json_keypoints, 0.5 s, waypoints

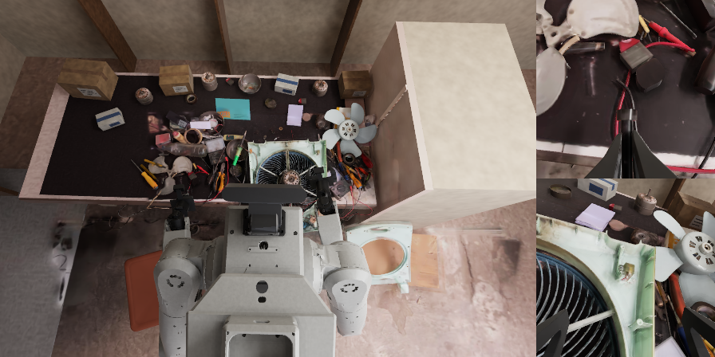R 445 -247 136, 94 2 -35, 12 -95 28, 89. L 316 378 69, 71 9 -70, 12 -99 -1, 8. Camera -5 -7 1304, 32 0 -95, 2 -100 1
{"right": {"points": [332.2, -249.2, 177.6, 437.8, -194.5, 120.8, 451.4, -298.8, 150.9]}, "left": {"points": [230.6, 366.6, 152.3, 317.8, 363.7, 68.8, 314.4, 391.9, 69.0]}}

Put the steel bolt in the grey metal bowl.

{"right": {"points": [333.2, -250.2, 179.7, 438.8, -195.6, 122.9, 452.4, -299.7, 152.9]}, "left": {"points": [276.2, 358.4, 184.2, 363.8, 340.7, 103.5, 367.1, 360.4, 105.2]}}
